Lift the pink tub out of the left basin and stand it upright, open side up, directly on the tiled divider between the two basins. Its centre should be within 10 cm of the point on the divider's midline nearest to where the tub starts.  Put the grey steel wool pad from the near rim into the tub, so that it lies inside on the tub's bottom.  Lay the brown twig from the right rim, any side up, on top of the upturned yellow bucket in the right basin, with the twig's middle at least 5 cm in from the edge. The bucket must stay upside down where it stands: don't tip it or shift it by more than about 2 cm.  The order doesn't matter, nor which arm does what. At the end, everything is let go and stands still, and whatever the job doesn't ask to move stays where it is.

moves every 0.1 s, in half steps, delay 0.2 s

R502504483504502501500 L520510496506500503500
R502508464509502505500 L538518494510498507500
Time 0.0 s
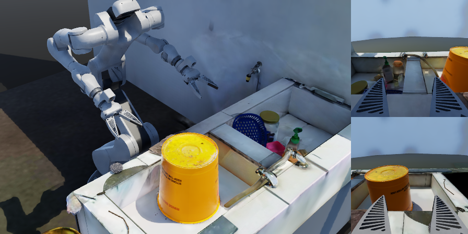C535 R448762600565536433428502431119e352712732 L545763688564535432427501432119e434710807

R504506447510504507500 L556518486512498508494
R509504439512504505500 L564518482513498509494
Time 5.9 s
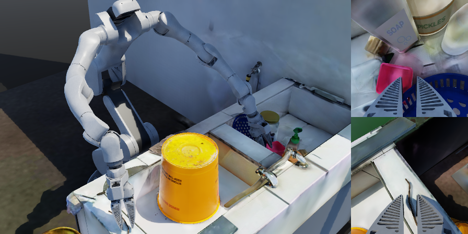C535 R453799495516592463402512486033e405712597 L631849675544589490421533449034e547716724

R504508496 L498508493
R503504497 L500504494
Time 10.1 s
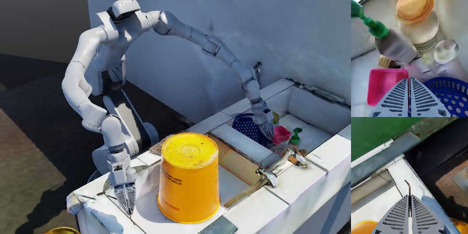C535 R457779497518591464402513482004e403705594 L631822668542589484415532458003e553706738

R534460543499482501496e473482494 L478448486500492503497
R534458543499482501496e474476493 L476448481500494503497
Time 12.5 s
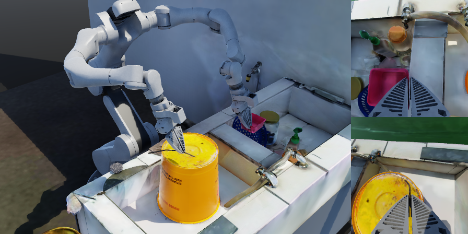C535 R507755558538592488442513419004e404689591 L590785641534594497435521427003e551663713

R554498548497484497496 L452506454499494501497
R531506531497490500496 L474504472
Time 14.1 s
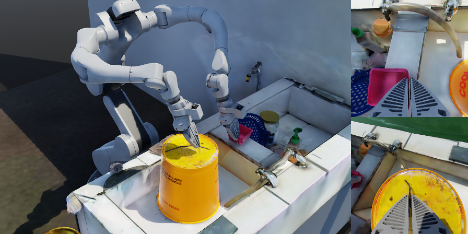C535 R524763576540591494458513410004e413687592 L575793629533594498440520422003e540660695

R500506500500498500524 L496504499499500501525
R499504499499500501519 L497502500500500500520
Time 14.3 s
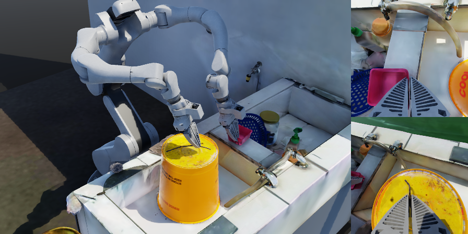C535 R524764577540591494458513410006e414687592 L575794629533594498440519422005e540661695

R499504499
hold
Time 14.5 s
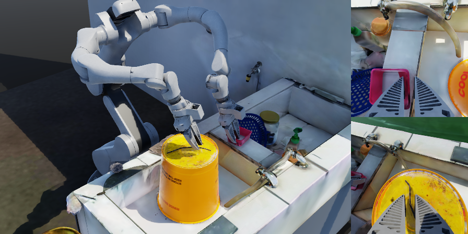C535 R525764577541591495458513410024e414687592 L574794628533594498440519422025e540661695

hold
hold
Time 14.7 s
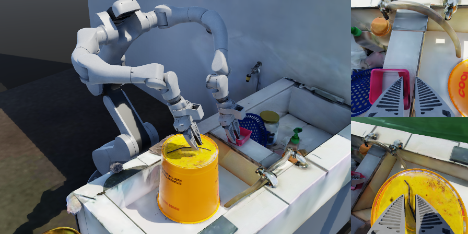C535 R524764577540591494458513410026e414687592 L574794628533594498440519422027e540661695

hold
hold
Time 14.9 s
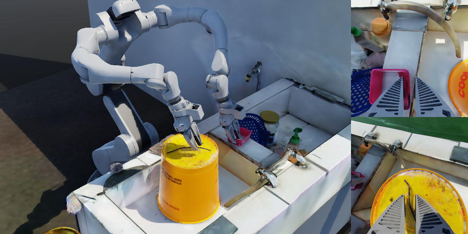C535 R524764577540591494458512410026e414687592 L574794628533594498440519422027e540661695

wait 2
R494478500 L500490503
R489458501499498499500 L499480504
R466450499494496497506 L499468504
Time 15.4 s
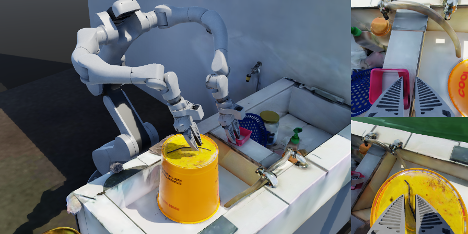C535 R524764577540592494458513410026e414687592 L574794628533594498440519422027e540661695

R448452501494496497506 L500460506
R435466501497498497508 L506456508
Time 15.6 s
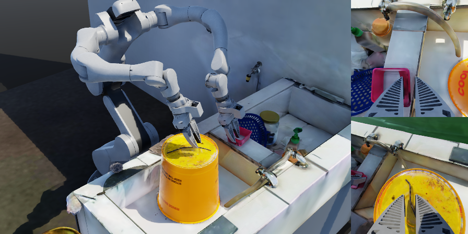C535 R522761578540591494459512410027e412685592 L574792629533594498440520422027e540659696

R429478501497498497505 L512456511
R424488501497498497506 L519462515497500500500
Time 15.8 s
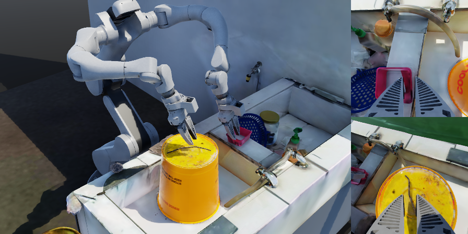C535 R515756579541591493461511409032e404684591 L574788630533594498440520422027e540656698

R425492503 L524466519494500500500e506464532
R425496500497500500506e423494509 L529472521493500499500e508466534
